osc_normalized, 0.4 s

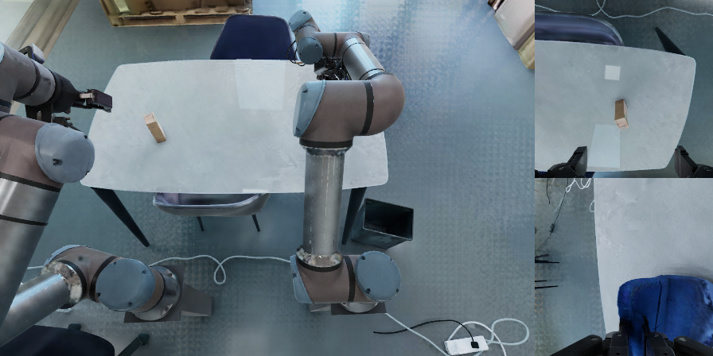R 737 -351 122, -14 -61 -78, 15 76 -63, 14. L 375 376 423, 46 3 -89, -1 100 3, 88. Camera -98 -30 958, 45 -2 -89, -3 -100 0

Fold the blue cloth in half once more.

[0.049, 0.258, -0.197, -0.510, 0.093, 0.003, 0.99, 0.000, 0.000, 0.000, 0.000, 0.000, 0.000, -1.00]
